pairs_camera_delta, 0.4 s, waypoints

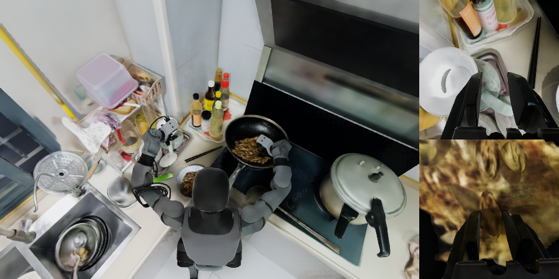R 268 73 1067, -36 23 90, 66 -62 42, 24. L -169 -26 996, 44 -8 89, 58 78 -22, 27. Camera 999, 3 -56 -83

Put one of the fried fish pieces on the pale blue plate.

R: position x=-75 y=-52 z=-69 rotation rx=+5.6 ry=-10.1 rz=-7.4 grip=-4 | L: position x=+0 y=+0 z=+0 grip=+1
